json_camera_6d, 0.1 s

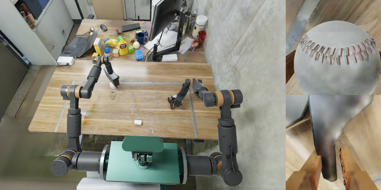R 284 63 1194, 2 51 86, 54 -73 43, 16. L -238 -91 1250, 2 52 86, 61 67 -42, 72. Camera 1099, -2 -51 -86
{"right": {"position": [0.284, 0.063, 1.194], "rotation": [-0.843, -0.454, 0.289, 0.538, -0.727, 0.426], "gripper": 0.016}, "left": {"position": [-0.238, -0.091, 1.250], "rotation": [0.791, -0.531, 0.302, 0.611, 0.671, -0.421], "gripper": 0.072}}

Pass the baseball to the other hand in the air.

{"right": {"position": [0.282, 0.067, 1.191], "rotation": [-0.843, -0.452, 0.291, 0.537, -0.729, 0.425], "gripper": 0.007}, "left": {"position": [-0.238, -0.091, 1.248], "rotation": [0.791, -0.538, 0.293, 0.612, 0.675, -0.413], "gripper": 0.064}}
